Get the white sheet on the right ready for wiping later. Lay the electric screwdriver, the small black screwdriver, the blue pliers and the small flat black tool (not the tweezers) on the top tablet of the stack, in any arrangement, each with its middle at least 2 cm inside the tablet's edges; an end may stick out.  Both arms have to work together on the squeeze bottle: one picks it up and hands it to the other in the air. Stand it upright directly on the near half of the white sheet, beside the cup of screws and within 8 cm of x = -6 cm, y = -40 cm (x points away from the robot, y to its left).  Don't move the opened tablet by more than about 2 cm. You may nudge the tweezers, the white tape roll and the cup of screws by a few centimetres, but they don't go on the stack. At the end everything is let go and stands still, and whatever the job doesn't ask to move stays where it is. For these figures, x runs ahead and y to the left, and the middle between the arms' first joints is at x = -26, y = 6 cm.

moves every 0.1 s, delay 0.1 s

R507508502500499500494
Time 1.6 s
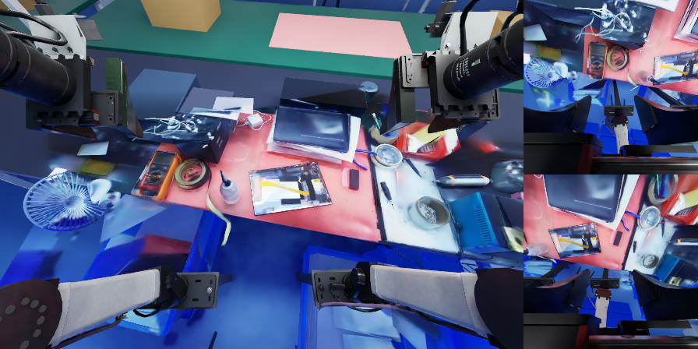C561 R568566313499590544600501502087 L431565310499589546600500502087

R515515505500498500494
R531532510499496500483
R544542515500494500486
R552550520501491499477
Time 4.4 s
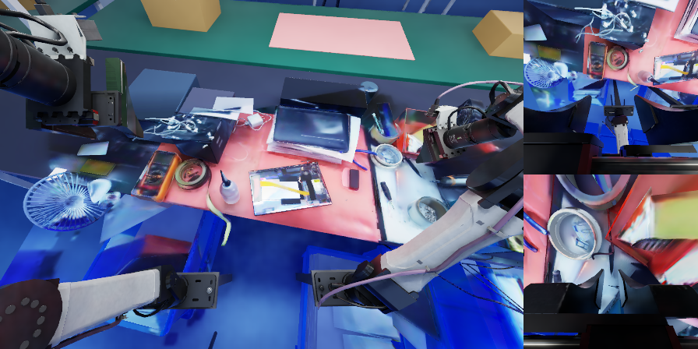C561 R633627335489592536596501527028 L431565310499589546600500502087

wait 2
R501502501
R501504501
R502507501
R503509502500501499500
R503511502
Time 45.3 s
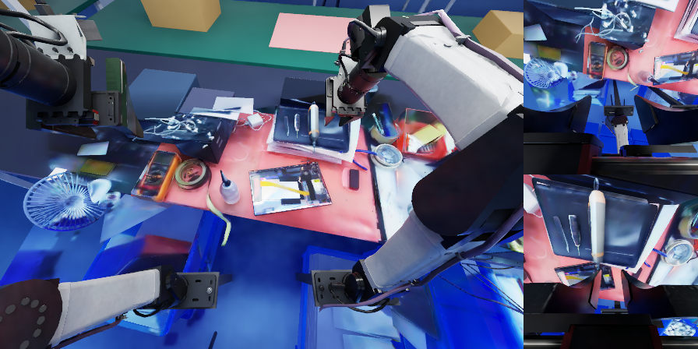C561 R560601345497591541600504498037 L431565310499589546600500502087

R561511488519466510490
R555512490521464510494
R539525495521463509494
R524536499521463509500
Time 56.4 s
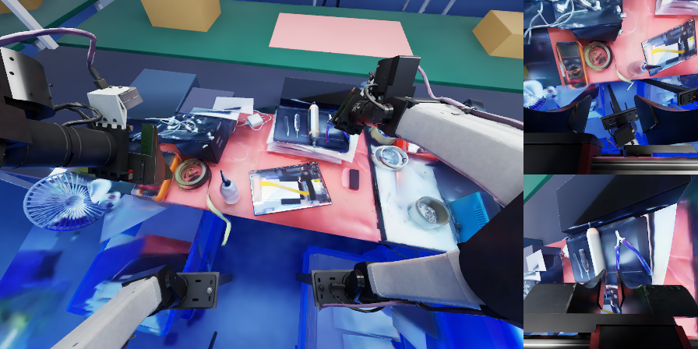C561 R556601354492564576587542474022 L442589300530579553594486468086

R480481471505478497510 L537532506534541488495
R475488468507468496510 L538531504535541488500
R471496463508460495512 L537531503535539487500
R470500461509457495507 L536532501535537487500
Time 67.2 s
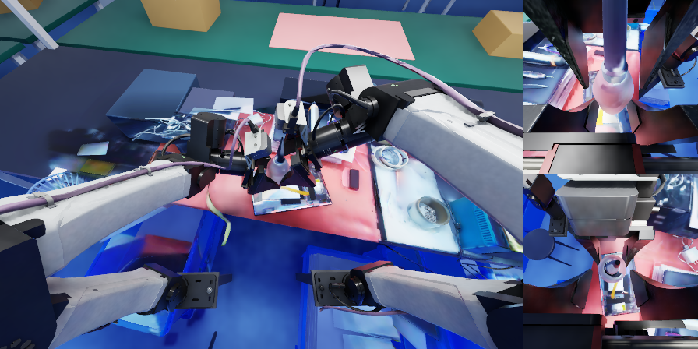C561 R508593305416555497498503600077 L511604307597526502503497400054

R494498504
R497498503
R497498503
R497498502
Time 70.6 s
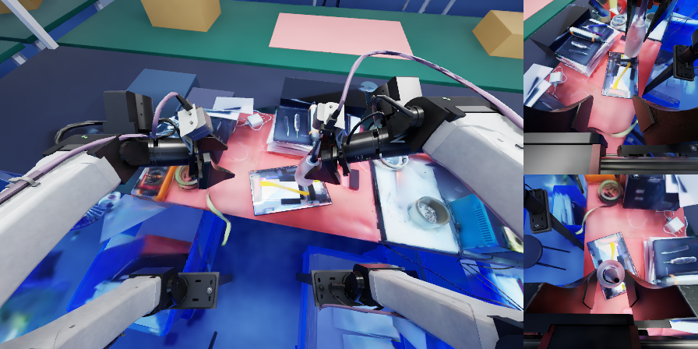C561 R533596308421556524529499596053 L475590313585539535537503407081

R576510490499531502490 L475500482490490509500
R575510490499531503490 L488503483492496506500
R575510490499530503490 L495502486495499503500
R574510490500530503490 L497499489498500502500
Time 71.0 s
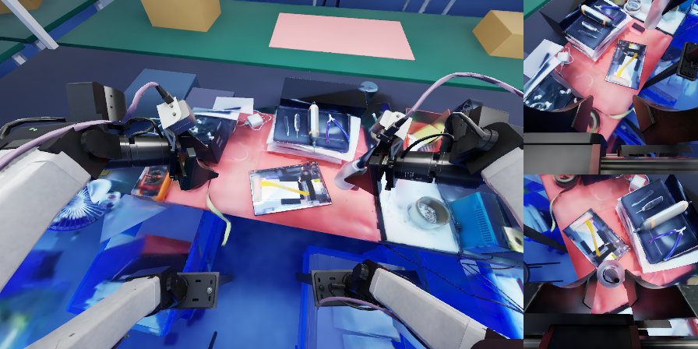C561 R561599307437556554564498577053 L469590311580547538544498410081

R573511491500530503490 L497497491
R574514492500531504490 L497497492
R574515495500531504490 L498496493
R576515498501531503490 L499496495
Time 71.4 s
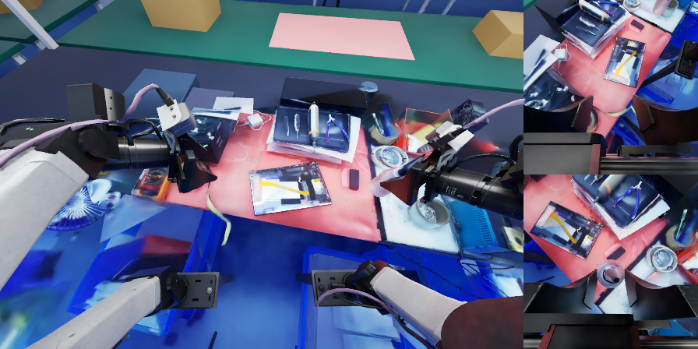C561 R586602304460556572587499549053 L469590309579548537544497410081

R561521500501524502490 L500498498
R547528501501517502490
R530534501500510502490
R523537501500506501490
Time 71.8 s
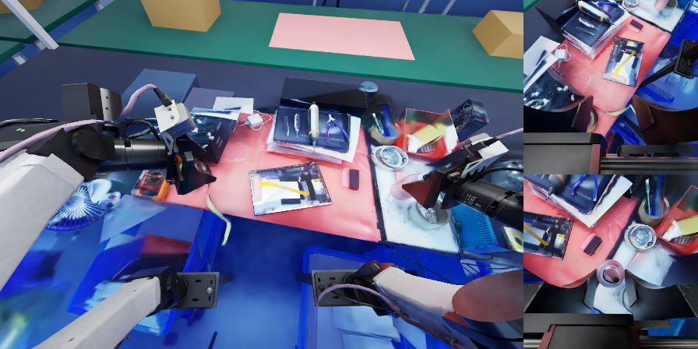C561 R601609304474554580595501531053 L469590308579548537544498410081

R518531501500503500490
R515524500
R513514500
R509509499
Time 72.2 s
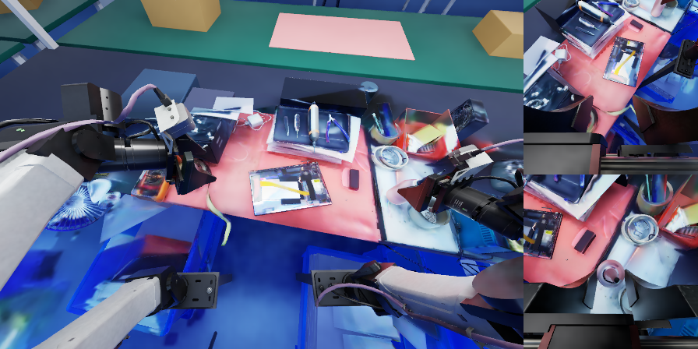C561 R603616305475554580596501529053 L469590308579548538544498410081

R507506498
R506507498
R505507497
R504507497
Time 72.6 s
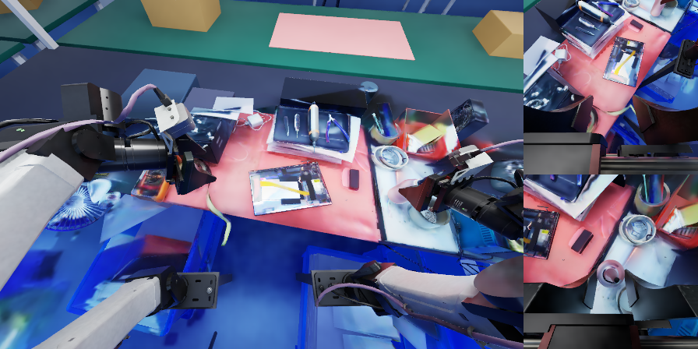C561 R604617305476554580596500529053 L469590308579548538544498410081

R503506497
R502503499
hold
hold
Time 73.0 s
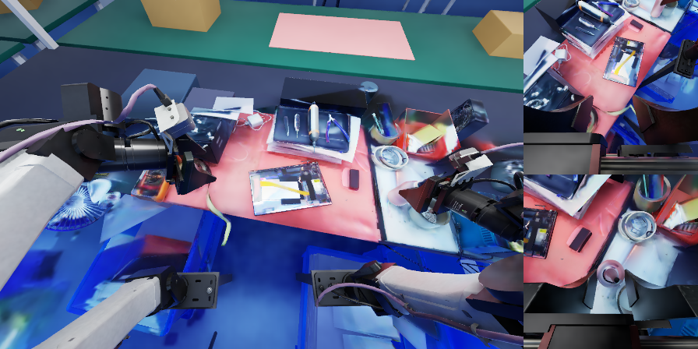C561 R605618304476555580596501528053 L469590308579548538544498410081

hold
hold
R500500500
R500502500
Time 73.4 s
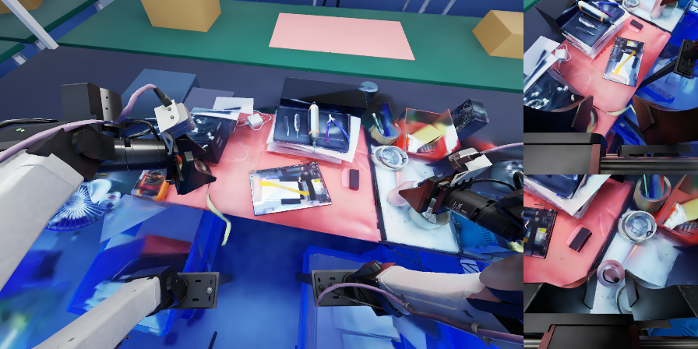C561 R605618304476554580596501528053 L469590308579548538544498410081

R500504500
R500507500
R499510499
R499510499
R500510500
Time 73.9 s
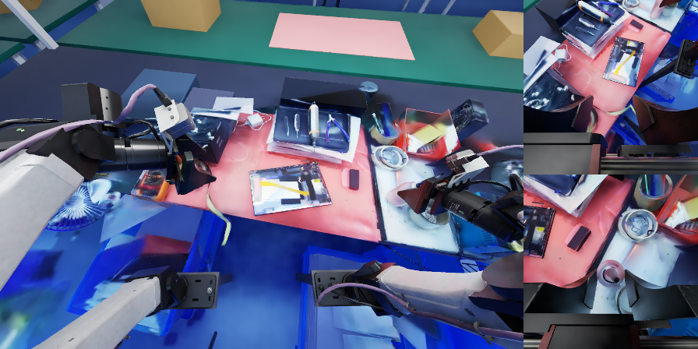C561 R605621304476555580596501528053 L469590308579548538544498410081

R500509500
R500509500
R500500500
hold
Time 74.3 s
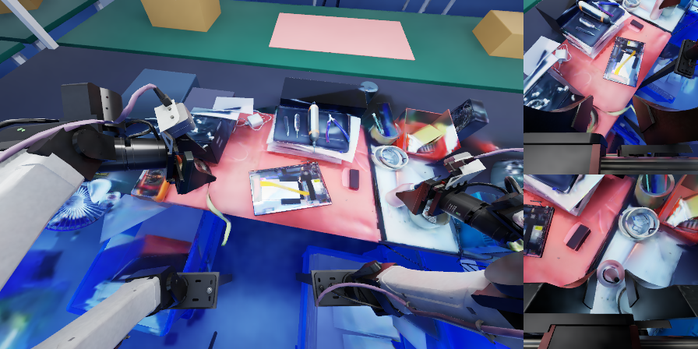C561 R605621304476554581596501528053 L469590308579548538544498410081

hold
hold
R500500500500500500524
R500500500500500500523
R500500500500500500522
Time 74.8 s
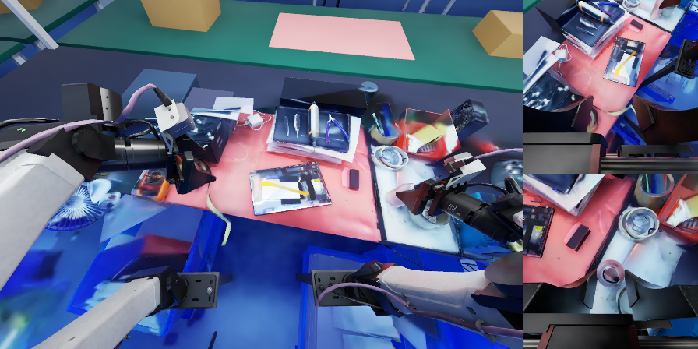C561 R605621304476554581596501528074 L469590308579548538544498410081

hold
hold
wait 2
R501498495
R502496490
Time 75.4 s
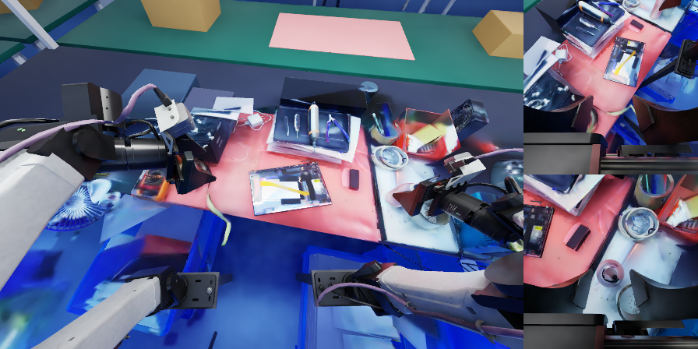C561 R605621304476554581596500528075 L469590308579548538544498410081

R505489479
R506483471
R503470469
R496461470500497503500
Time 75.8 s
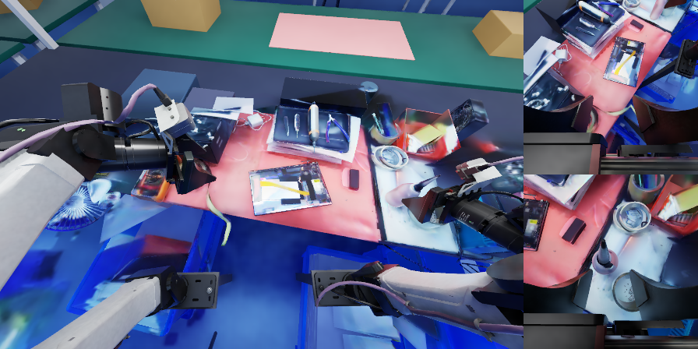C561 R612618297481555581597496525075 L469590309579548538544498410081

R486449477500496505500
R480438483500497506500
R476443488500497507500
R475451491500498507500
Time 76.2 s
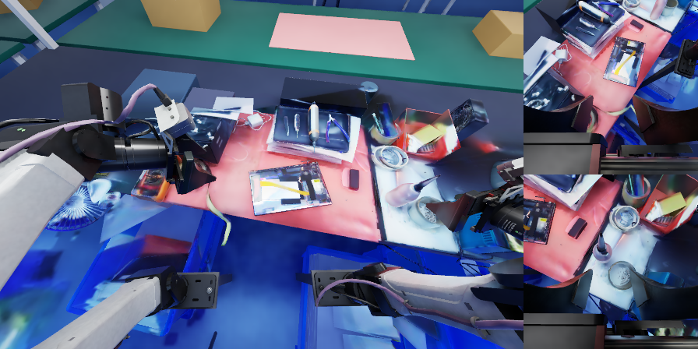C561 R613603291481556581596494527075 L469590309579548538544498410081

R476471493500499508500
R479484495500499508500
R483489496500500507500
R488490498501500505500
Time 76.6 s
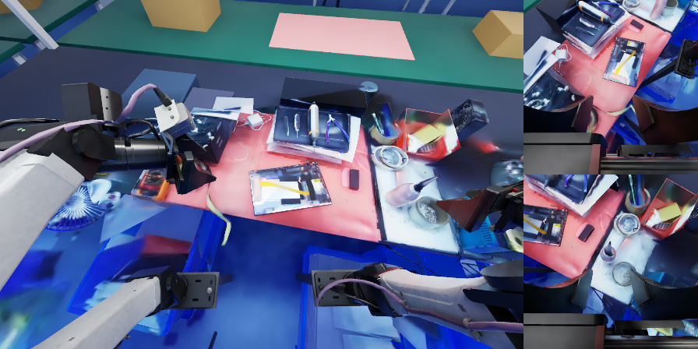C561 R610598290477556580596498529075 L469590309579548538544498410081

R490490498501501504500
R491490499501501503500
R492490499
R494492500
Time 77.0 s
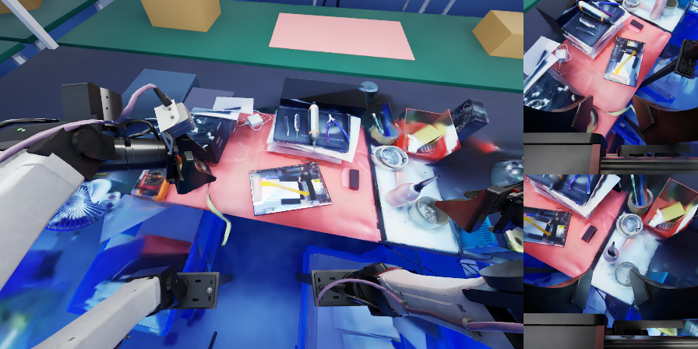C561 R608596290476555580596499529075 L469590309579548538544498410081

R497496500
hold
hold
hold
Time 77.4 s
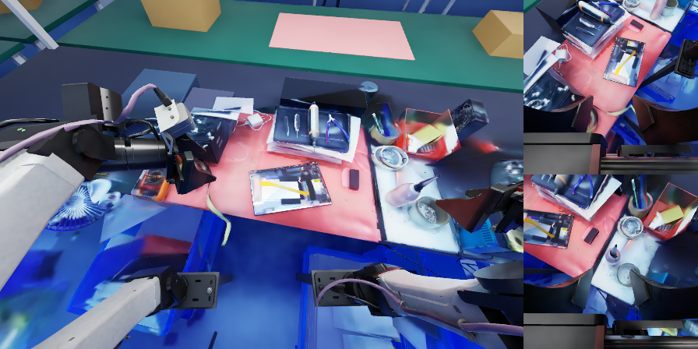C561 R607595290476554581596500528075 L469590309579548538544498410081

hold
hold
hold
hold
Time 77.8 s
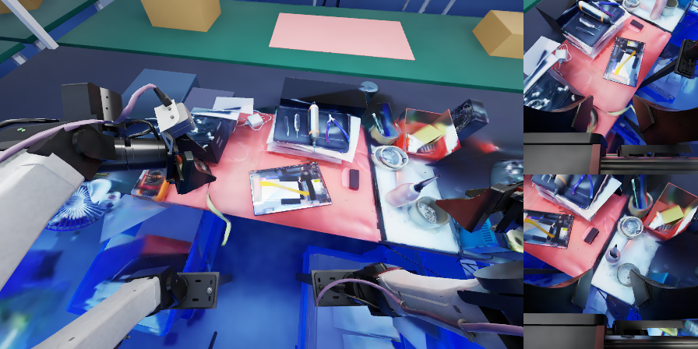C561 R607595290476554581596500528075 L469590309579548538544498410081

hold
hold
hold
hold
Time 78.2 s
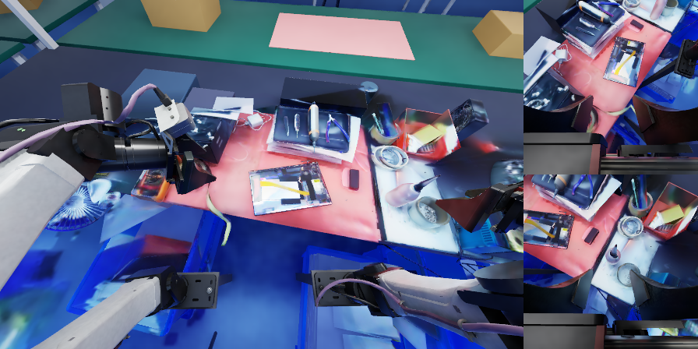C561 R607595290476554581596500528075 L469590309579548538544498410081

hold
hold
hold
hold
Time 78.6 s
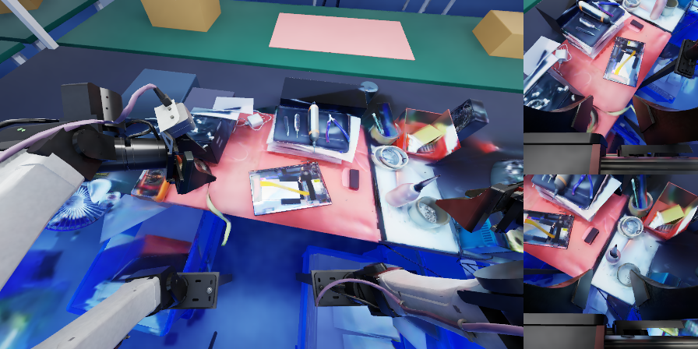C561 R607595289476554581596500528075 L469590309579548538544498410081

done
